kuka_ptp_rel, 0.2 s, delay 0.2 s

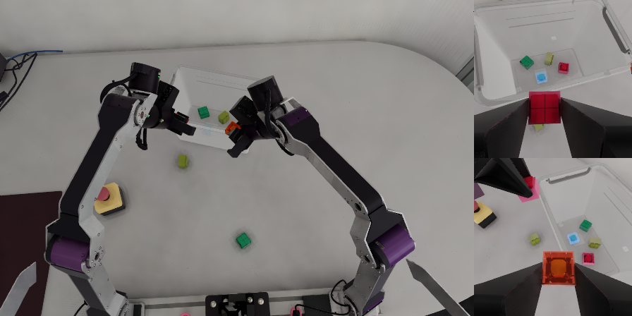R joints 29 107 97 -41 -15 -18, 411 -17 226, 39 51 -77, 79 -61 -1, 31. L joints -17 111 107 -56 9 13, 451 124 228, 43 -29 -86, -53 -85 2, 31. Camera 18 -15 923, 41 0 -91, -5 -100 -2

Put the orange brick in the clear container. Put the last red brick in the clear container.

R: PTP_REL {A1 -1.15, A2 4.07, A3 5.75, A4 -2.07, A5 -0.59, A6 -0.82}
R: GRIP(6.3)
L: PTP_REL {A1 0.04, A2 3.89, A3 5.21, A4 -0.24, A5 0.24, A6 -0.34}
L: GRIP(5.1)
